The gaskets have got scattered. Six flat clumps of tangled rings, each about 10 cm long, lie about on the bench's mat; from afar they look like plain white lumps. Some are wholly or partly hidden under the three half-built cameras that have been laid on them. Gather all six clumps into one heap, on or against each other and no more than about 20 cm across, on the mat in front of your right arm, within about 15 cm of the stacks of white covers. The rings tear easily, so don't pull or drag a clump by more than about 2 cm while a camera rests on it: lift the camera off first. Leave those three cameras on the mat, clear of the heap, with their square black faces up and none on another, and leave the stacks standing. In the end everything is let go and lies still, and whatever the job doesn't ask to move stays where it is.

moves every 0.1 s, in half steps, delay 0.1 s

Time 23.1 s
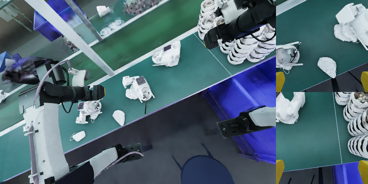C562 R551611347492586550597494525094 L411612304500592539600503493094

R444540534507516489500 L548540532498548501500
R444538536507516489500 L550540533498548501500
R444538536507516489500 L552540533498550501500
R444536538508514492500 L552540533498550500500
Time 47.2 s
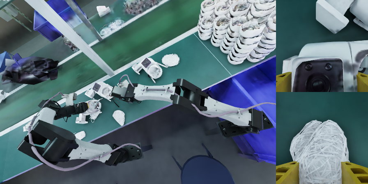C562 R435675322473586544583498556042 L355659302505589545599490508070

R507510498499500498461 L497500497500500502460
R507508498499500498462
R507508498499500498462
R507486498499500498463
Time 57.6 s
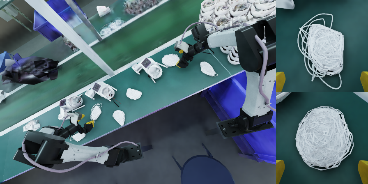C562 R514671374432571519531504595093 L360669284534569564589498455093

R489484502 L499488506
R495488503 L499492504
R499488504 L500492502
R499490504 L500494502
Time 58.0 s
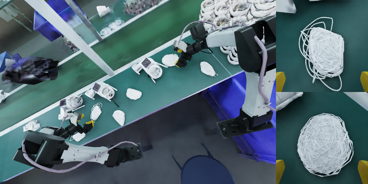C562 R513669374431570519529503596093 L360669284534567566589499455093

R500492502 L500494500
R500492502 L500496500
R500492502
R500492502
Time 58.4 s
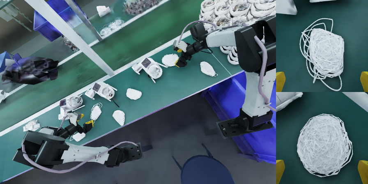C562 R513669374431570519529502596093 L360668284533567566589500455093

R500492502
R500492502
R500492502
R500492502
R500492502
R500492502
R500494502
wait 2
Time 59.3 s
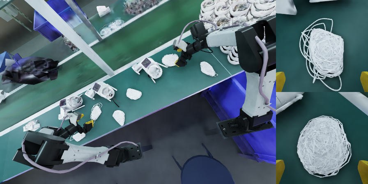C562 R512668375431569520529502596093 L360668284533567566589500455093

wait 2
R481514502500494500500
R464526506500488500500
R466530504498488500500
R470556497492490498500
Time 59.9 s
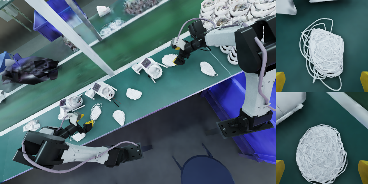C562 R509665377429567521527498596093 L360668284533567566589500455093

R478574490488492497500
R484570490486494497500
R485564492488496497500
R487558495490498498500
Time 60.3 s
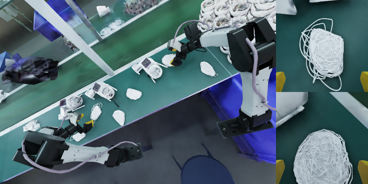C562 R505669377429568518523498597093 L360668284533567566589500455093

R491554494490498498500
R494558490490498498500
R498560493490500498500
R500562492488500497500
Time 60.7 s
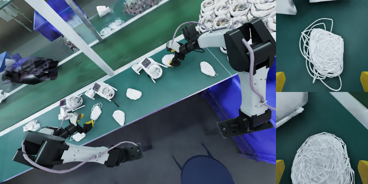C562 R502670378428567518522497597093 L360668284533567566589500455093

R501566488487500495500
R503566488487500495500
R502564490488500497500
R504558491490500498500
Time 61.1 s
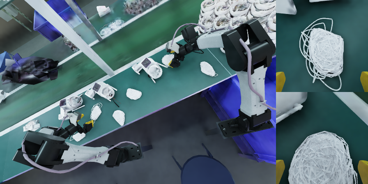C562 R502673378428567518522497598093 L360668284533567566589500455093

R505554489488500497500
R505552487487500495500
R506554485487500495500
R506552485487500495500
R506552485487500495500
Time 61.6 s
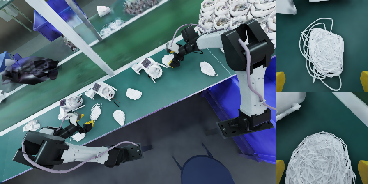C562 R502673378428567518522497598093 L360668284533567566589500455093

R505544487488500497500
R504526491492500498500
R503510495
R503510495
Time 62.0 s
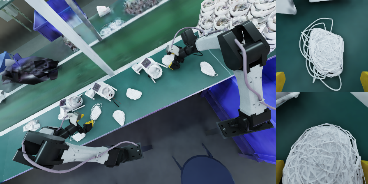C562 R502678377429569516522500598093 L360668284533567566589500455093

R503518495496500499460
R503526495496502499460
R503526495496502499460
R504526493496502499460
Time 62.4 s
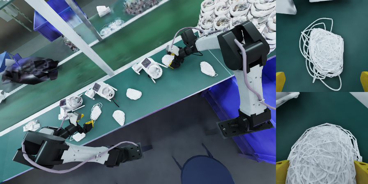C562 R502678377429568516522500598074 L360668284533567566589500455093

R506524493495502497460
R506522491495502497460
R506514491
R506508491495502497490
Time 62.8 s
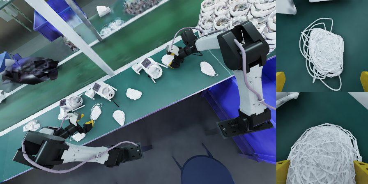C562 R502678377428568516521499598073 L360668284533567566589500455093

R517488490
R529470491
R549454485
R564440483
R579436480508504502490
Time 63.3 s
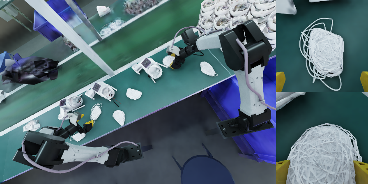C562 R504678374430571511521506598073 L360668284533567566589500455093

R583432479511504505490
R583438473511514505490
R582448466512524503490
R582458466512536503490
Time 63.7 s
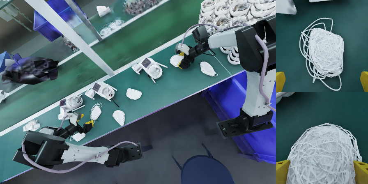C562 R517672369431571515526505596073 L360668284533567566589500455093

R586466469508544502490
R590474468504550499490
R594482469500554498490
R594484469500556498490
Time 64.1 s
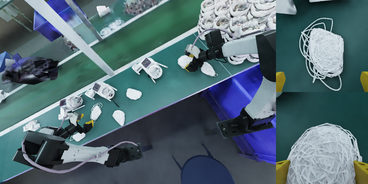C562 R528670361434569530543502590073 L360668284533567566589500455093

R595486472502556499490
R596490470502556499490
R591492473502554499490
R570492482502542499490
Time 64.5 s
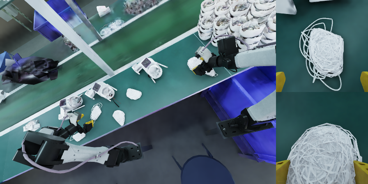C562 R541670355444570545564503577073 L360668284533567566589500455093

R561494488505538497490
R556496489505534497490
R557498487505532497490
R551496492505530497490
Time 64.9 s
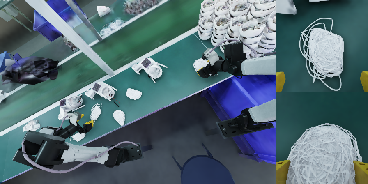C562 R548671351452570552575503566073 L360668284533567566589500455093

R540492497507524498490
R531496501507518498490
R526500502507514498490
R525506500507512498490
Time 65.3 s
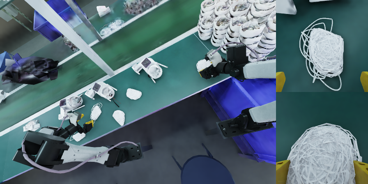C562 R551672350456570556580502560073 L360668284533567566589500455093

R525512498505512497490
R524518495500512498490
R524520495499512498490
R523514497500512498490
